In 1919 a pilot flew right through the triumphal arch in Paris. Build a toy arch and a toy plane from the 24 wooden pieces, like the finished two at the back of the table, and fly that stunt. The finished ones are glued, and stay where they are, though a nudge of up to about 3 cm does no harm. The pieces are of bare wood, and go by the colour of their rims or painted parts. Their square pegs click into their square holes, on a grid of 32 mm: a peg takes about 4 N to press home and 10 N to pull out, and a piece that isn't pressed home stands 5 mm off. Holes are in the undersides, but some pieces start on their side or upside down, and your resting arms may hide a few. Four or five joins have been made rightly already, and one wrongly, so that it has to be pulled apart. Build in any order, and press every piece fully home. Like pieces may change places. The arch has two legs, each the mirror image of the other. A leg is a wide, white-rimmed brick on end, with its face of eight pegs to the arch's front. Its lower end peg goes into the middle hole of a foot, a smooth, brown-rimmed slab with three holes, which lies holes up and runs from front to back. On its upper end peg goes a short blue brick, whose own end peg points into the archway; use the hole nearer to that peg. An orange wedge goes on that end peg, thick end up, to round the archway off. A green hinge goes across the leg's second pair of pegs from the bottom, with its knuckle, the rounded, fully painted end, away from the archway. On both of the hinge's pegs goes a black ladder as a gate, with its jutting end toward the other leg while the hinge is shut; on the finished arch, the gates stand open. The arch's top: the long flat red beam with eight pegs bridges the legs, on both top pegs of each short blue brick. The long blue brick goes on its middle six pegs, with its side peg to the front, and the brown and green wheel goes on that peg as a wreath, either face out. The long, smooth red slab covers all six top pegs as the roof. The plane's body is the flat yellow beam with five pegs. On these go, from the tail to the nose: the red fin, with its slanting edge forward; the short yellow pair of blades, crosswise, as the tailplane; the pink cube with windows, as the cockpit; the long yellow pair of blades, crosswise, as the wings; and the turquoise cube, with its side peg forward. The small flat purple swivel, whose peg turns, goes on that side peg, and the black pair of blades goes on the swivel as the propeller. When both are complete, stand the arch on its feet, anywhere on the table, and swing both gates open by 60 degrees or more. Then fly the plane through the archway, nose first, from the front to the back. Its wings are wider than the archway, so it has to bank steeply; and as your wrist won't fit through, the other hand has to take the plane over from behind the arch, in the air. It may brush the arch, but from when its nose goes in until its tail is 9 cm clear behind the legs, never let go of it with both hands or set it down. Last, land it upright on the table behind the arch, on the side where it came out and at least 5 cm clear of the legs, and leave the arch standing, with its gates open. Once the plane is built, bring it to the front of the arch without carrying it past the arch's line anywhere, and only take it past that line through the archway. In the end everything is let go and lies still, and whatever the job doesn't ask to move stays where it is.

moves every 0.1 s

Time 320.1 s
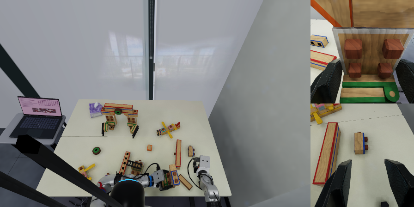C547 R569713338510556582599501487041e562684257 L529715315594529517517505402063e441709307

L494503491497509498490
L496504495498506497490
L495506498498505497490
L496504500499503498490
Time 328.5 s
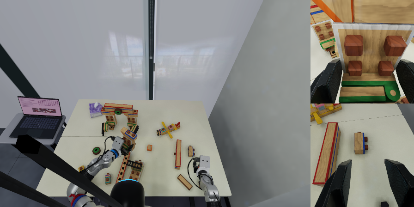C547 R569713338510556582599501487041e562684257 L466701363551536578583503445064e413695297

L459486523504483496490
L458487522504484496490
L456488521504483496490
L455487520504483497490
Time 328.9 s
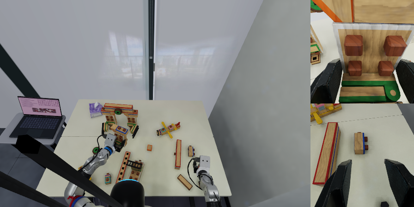C547 R569713338510556582599501487041e562684257 L451701370535535587593501463064e411695295

L456488518505483497490
L454489516505483497490
L452489515505483497490
L452489514505483497490
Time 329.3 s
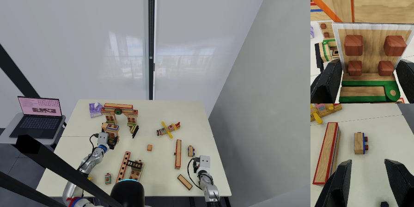C547 R569713338510556582599501487041e562684257 L439703374521535591597499478064e410695293

L451489512505483498490
L451491511505483498490
L450492509505483499490
L450493508505483499490
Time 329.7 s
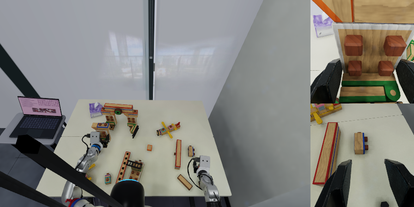C547 R569713338510556582599501487041e562684257 L423705378503534594600497497064e409696292

L450493506505483499490
L450494504505483499490
L450495502505484500490
L449496501505484500490
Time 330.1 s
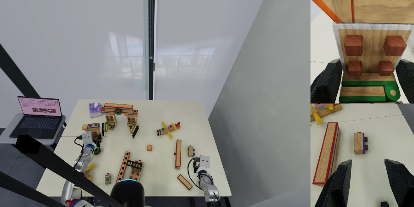C547 R569713338510556582599501487041e562684257 L408708378487534593599497515064e409696291

L450497499505484501490
L451498497505484501490
L453500496505485501490
L455503495505486501490
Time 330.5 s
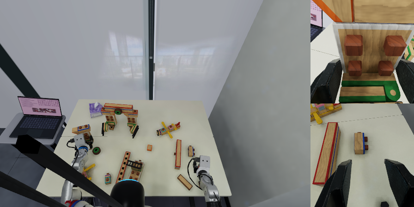C547 R569713338510556582599501487041e562684257 L392713377471533590595497532064e409698290

L457506494505487502490
L460506494504488502490
L470500496504491502490
L477501496504493502490
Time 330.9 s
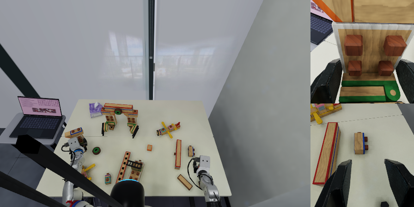C547 R569713338510556582599501487041e562684257 L381718374460533586590497543064e409700290

L482501497504495502490
L483503497504495502490
L484501497503495503490
L487499498503496503490
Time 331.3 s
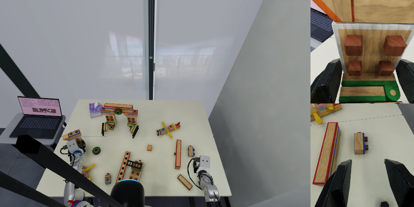C547 R569713338510556582599501487041e562684257 L377723373456532584588497547064e410701290

L489497499503497503490
L490497499503498502490
L491497499503498502490
L491496499503498502490
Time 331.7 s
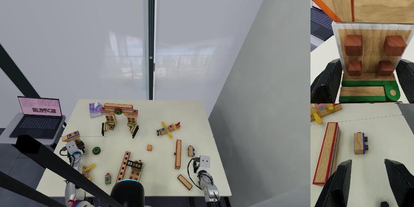C547 R569713338510556582599501487041e562684257 L375725372454532583587497549064e411702291

L491496499502498502490
L492493500502498503490
L494492501502499503490
L497489502503499502490
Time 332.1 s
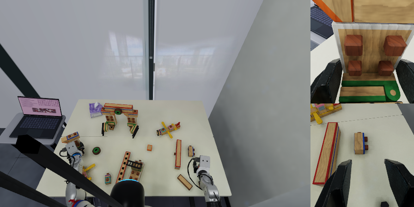C547 R569713338510556582599501487041e562684257 L374727372453532582586498550064e412703291

L497487502503499502490
L497487503504500502490
L497488502503500502490
L496490501503499502490
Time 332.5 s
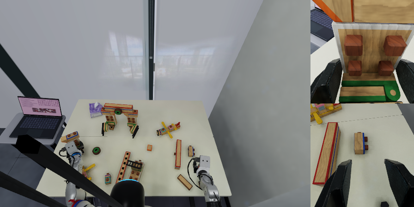C547 R569713338510556582599501487041e562684257 L374725372453530583586498550064e411703291

L498493501
L499495501
L500497501
L500499500
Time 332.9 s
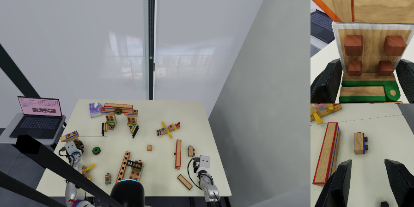C547 R569713338510556582599501487041e562684257 L373724372452529583586498551064e411702291

hold
hold
hold
hold
L499505499
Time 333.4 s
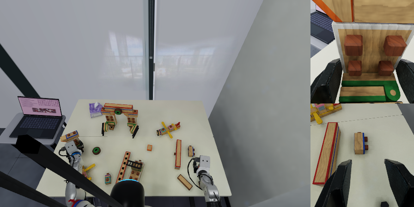C547 R569713338510556582599501487041e562684257 L374724373452529583586498551064e411702291

L499509499
L499511499
L501514499498500499490
L501511500
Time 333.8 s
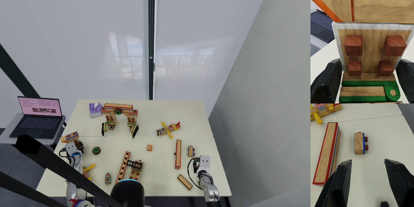C547 R569713338510556582599501487041e562684257 L373726372451529582586499551064e412703292

L501510500
L502510501
L502510501
L502508500500501499514
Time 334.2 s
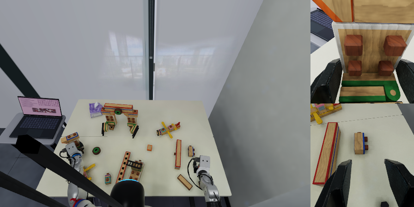C547 R569713338510556582599501487041e562684257 L373728372451528582586499551064e413704293

L502507500499501499511
L502507500498501499509
L502509499497500499500
L502510498497500499500
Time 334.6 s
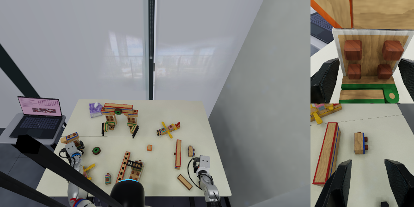C547 R569713338510556582599501487041e562684257 L372727373451527583586498551073e413704293

L503510498497500499500
L503509499497501499500
L502507499
L501504499
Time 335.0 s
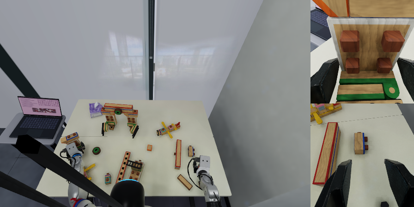C547 R569713338510556582599501487041e562684257 L373729372452529583586499551073e413704293

hold
hold
hold
hold
R507507494502500501506 L502495497
